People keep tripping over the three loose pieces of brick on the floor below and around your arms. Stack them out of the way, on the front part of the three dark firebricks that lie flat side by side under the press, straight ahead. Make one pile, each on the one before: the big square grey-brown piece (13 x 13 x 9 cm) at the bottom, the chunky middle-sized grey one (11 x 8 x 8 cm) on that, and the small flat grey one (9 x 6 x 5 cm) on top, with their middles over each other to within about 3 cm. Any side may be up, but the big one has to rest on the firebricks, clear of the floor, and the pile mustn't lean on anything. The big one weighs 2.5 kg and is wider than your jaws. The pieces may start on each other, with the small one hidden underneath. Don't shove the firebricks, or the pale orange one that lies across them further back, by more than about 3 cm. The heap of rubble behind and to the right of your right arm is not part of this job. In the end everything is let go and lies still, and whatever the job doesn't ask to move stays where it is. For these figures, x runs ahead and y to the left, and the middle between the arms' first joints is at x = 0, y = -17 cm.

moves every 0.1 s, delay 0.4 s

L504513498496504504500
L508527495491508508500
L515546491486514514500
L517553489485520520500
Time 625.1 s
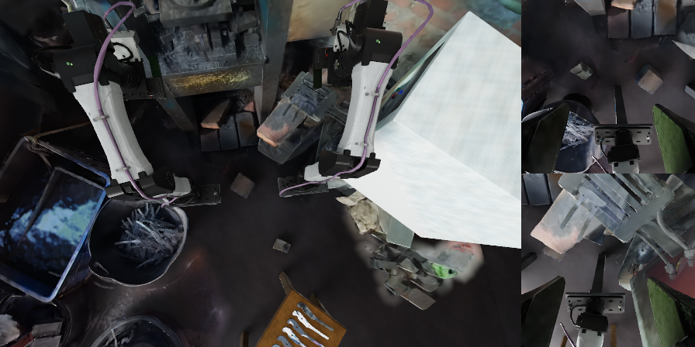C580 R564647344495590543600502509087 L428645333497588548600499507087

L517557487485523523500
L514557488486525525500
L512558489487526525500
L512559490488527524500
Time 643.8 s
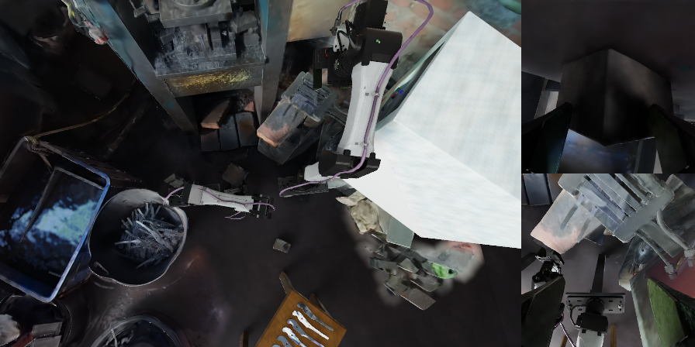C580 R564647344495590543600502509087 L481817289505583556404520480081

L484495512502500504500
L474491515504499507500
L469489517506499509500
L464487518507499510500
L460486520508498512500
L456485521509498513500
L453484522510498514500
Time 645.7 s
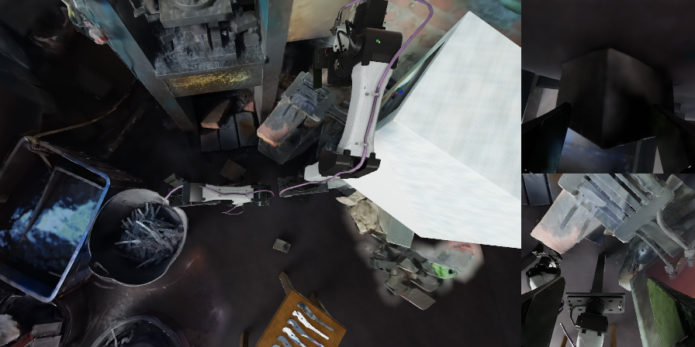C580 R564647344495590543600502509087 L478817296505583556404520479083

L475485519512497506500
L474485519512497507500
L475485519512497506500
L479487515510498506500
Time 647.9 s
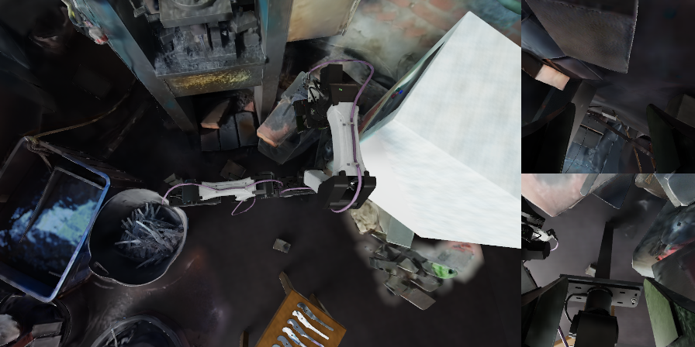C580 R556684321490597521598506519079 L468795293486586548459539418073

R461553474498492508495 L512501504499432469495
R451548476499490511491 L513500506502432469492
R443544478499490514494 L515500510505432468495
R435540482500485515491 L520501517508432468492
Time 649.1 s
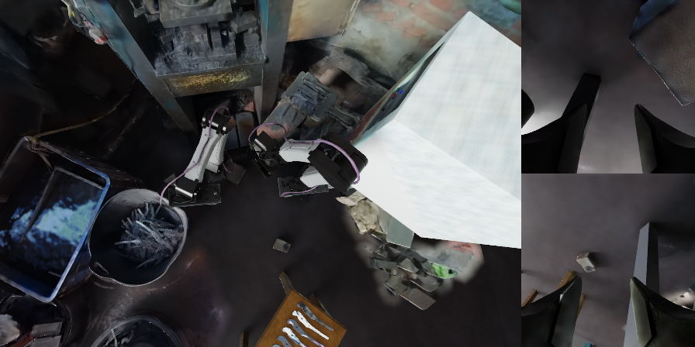C580 R520737290473596493568524569051 L453796293483598508593513534050

R439558533526450531500 L503500533514431477500
R448560530528451530500 L501506532514433478500
R455561528530452529500 L499512533514436479500
R465558529530459527500 L502521534515457485500
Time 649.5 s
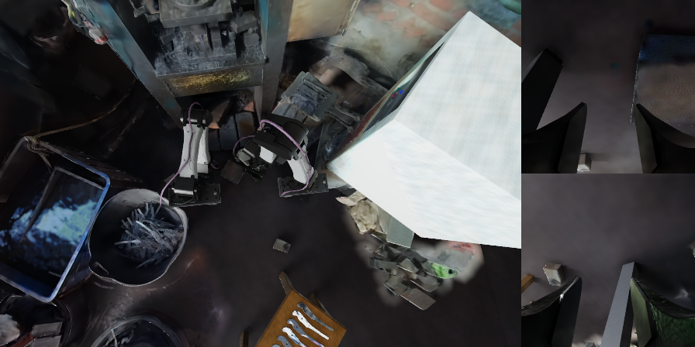C580 R508759292465593489532523592051 L451799294493600505546499589050

R472554529530465526500 L505527536516477490500
R482541530522477520500 L506516538516492493500
R489530527514485514500 L505504536515498495500
R490511519508491510500 L505495533514500495500
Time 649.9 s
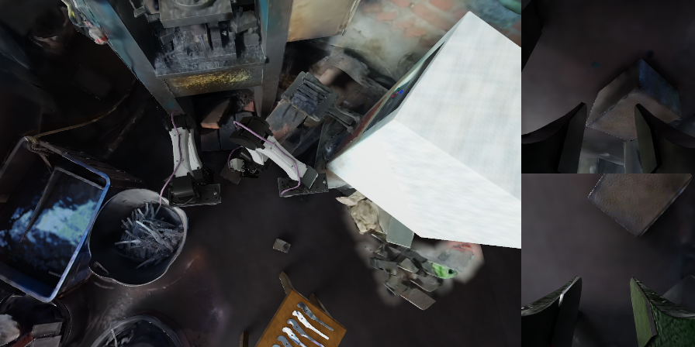C580 R498782299451586488485505599051 L449804292502600504477496597050

R493503508504493507500 L505494532514501496500
R498501496501494504500 L505494532514502496500
R501502493499495502500 L505494531514502496500
R502502493499496502500 L504495528512502496500
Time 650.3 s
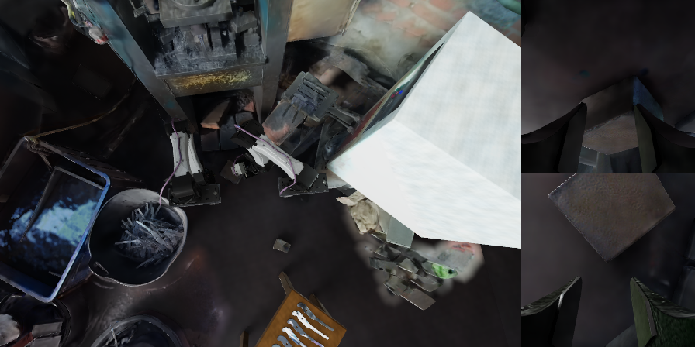C580 R494798308440580494467482593051 L449811293503600507463495593050

R502503493499497502500 L503495523510502498500
R502502495 L501496517507502499500
R501501497 L500497511505501500500
L499498507
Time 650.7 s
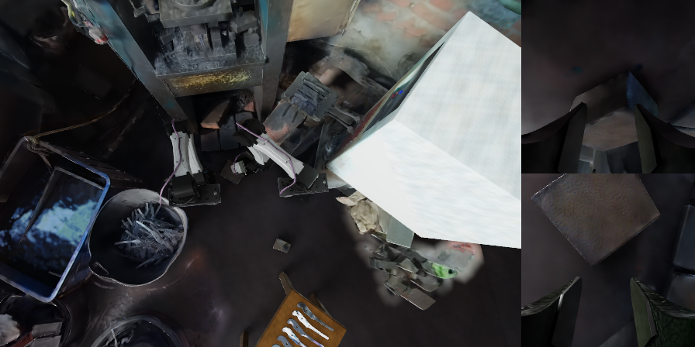C580 R492798310437578494464478591051 L449810296505599511462491592050

L498499504
L498500502
hold
hold
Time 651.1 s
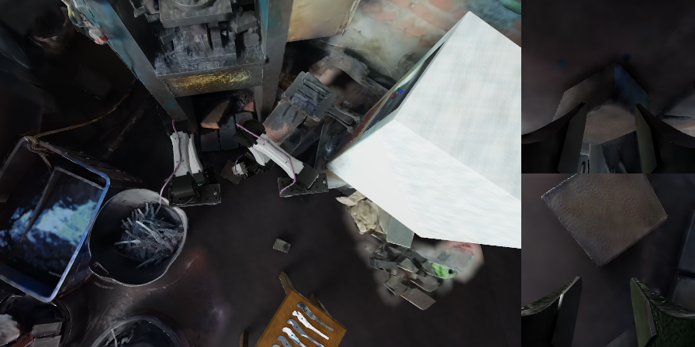C580 R493798308436577492462478590051 L450809300508598517463487592050

R504511498499500499494 L497511507502507502495
R506521495498500499494 L496523513504514504495
R506526496497500498500 L498528513504518504500
R504524498 L502528497500517504500
R499518502 L503532495500516504500
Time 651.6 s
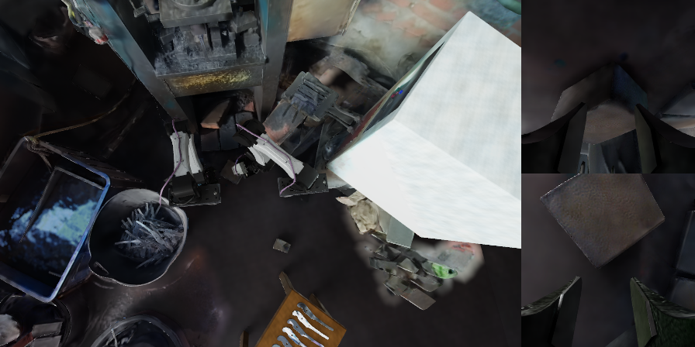C580 R492798308436576492462478590050 L450810301508598519463485592049

R500500500500500500500 L500500500500500500500
R500500500500500500500 L500500500500500500500
L499494499
R496498503 L499494498
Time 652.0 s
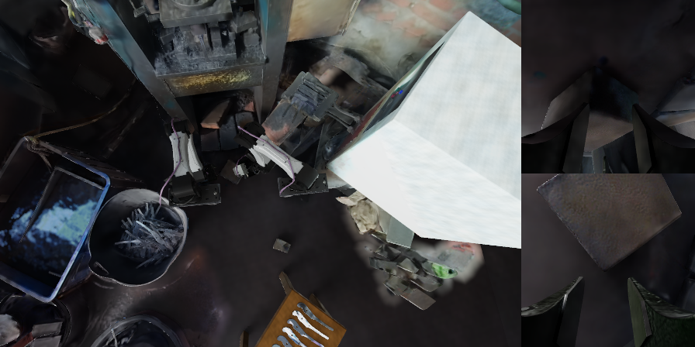C580 R493805308436576492463479590046 L449812307507597525472478593044

R496498503 L498494498
R496498503 L499495497
R497498503 L499496496
R497498503 L500496495
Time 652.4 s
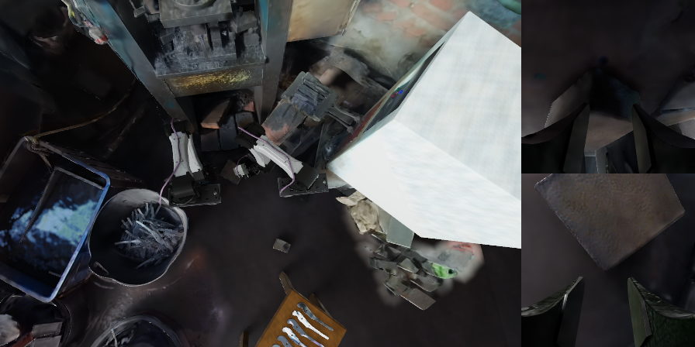C580 R494806308436576491463479590046 L449812307508596526474477594044

R497499502 L500496495
R497498502 L499497496
R498498502 L499498498
R499499501
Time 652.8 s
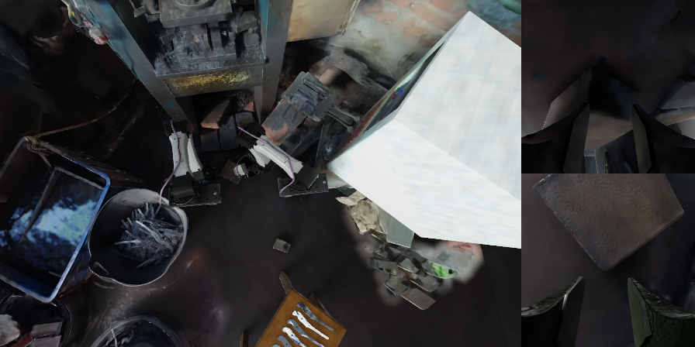C580 R493806308436576491463479590046 L449811307507596526474477594044

R499499501
R499499501
R499499501
R499500501 L497499499
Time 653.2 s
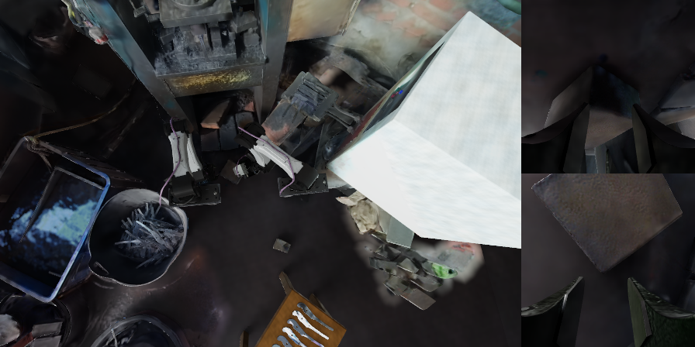C580 R493806309435576492463478590046 L449810307508596525474477594044

R500501500 L494497498
R500503500 L490498497500502501500
R501505500 L489500495500505501500
R502507499 L495507494500508501500
R505510497498500499500 L501512492500510501500
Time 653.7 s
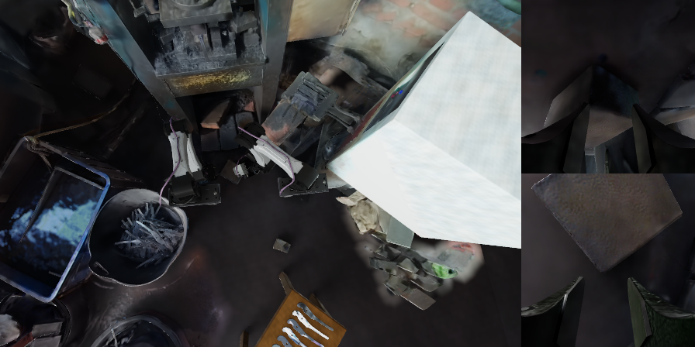C580 R493806309435576492463478590046 L448810306507596525473477594044

R507512495498499498500 L507518492499511500500
R509515493497499497500 L509523491499511500500
R513518490496499495500 L512526486497511500500
R515520487495499494500 L515527481496511500500
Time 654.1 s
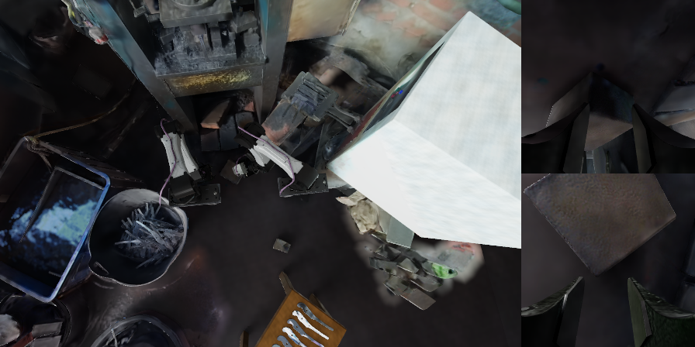C580 R491806310434575493463477590046 L444809306505596526474476593044

R514521488495499494500 L515526484496511500500
R513521489495499495500 L514526487496511500500
R511518489495499495500 L513526490496509500500
R510517490495500495500 L513526490496507500500
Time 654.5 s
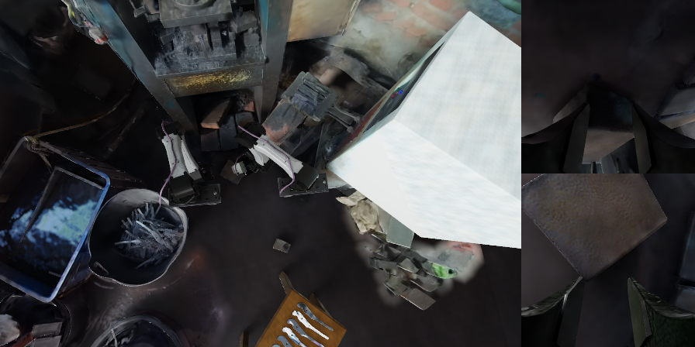C580 R490807312433574493463476590046 L444814308504596529482472594044

R508515490496500496500 L516523488495505500500
R506514490497500496500 L518520487494503499500
R504512491497500497500 L518516488494501499500
R503511492497500497500 L515513490495498500500
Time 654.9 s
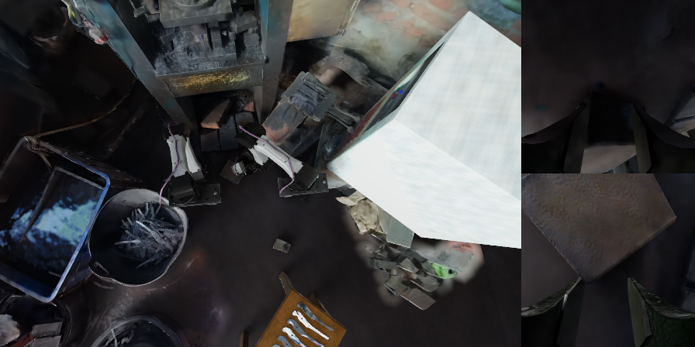C580 R490810312435575491462478590046 L446819309506595529491471595044

R502510493498500497500 L513512489495497500500
R501509493 L515511489495497498500
R498509492 L517509490496498496500
R496508492 L520509491497498495500
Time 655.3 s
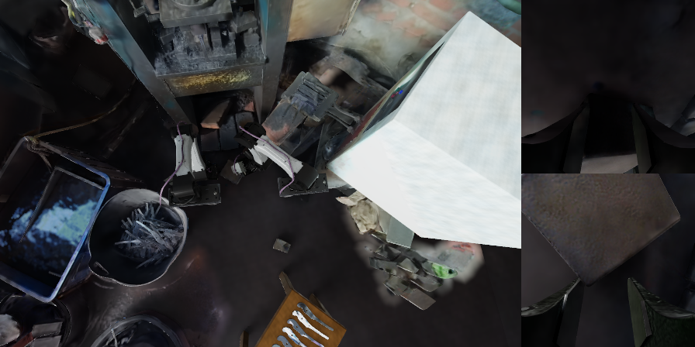C580 R490811312436576490462479590046 L450822311507596529497472596044

R494508492 L522508492498499494500
R492507494 L521507494498499494500
R491506495 L519506496499498494500
R490505496 L518506499499497494500
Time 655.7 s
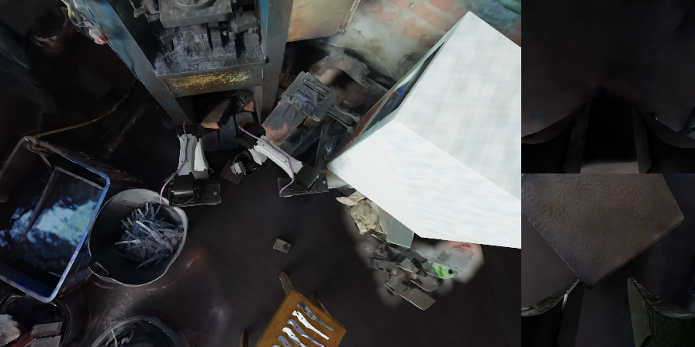C580 R490812311437577489461481590046 L451823310502596526497474596044

R491504498 L516505500500498494500
R491504499 L514505501501498494500
R492503500 L512505502501498494500
R492503500 L511505503502498494500
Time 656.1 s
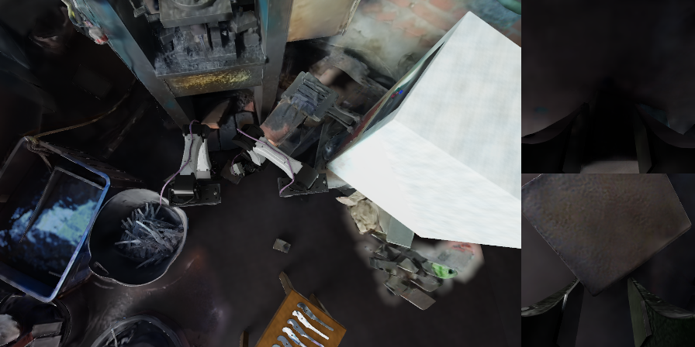C580 R489812310438578488461482590046 L454824308502597523498477597045

R492503500 L511505503502499494500
R492503500 L511504503502499494500
R493502501 L510503503502500495500
R493502501 L509502502502501496500
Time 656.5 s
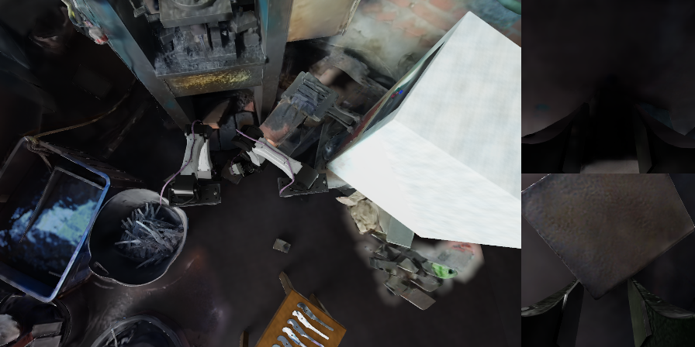C580 R488813309439578488461483591046 L455824308502597522497478597045

R493502501501500503500 L509502503502502496500
R493501501501499503500 L509501503502502496500
R493500501501499503500 L509501503502502496500
R493500501501499503500 L509501503502502496500
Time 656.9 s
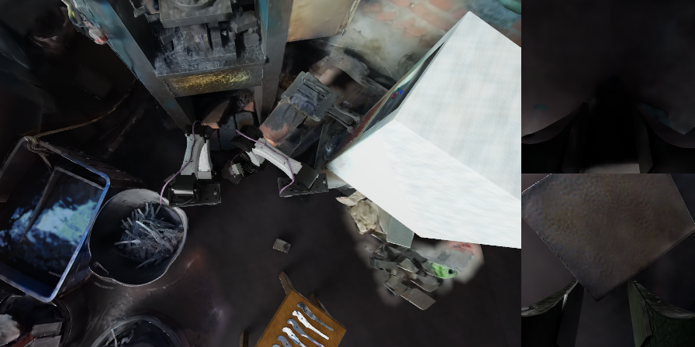C580 R488813309439579488462484591046 L456825308503597522494478597046

R493500501501499503500 L509501504502502496500
R495500502501499503500 L505502502502503496500
R496500502501499503500 L502502500502504496500
R497500503501499503500 L500502499502504497500
R499500503501499503500 L498502498503505497500
R499500504501499503500 L497502498502505499500
R500501503501499503500 L497504498502506500500
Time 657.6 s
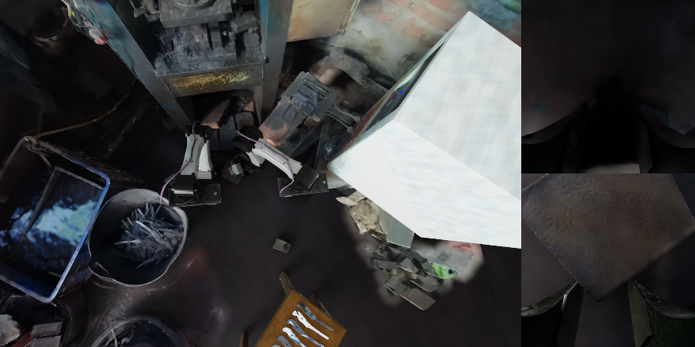C580 R488814309439579489462484591046 L456825308503597522493478597046

R500501503501499503500 L496506498502506501500
R499501502501498503500 L496506498502505502500
R499500502501498503500 L497505497501504502500
R499499502501498503500 L497503497501503502500
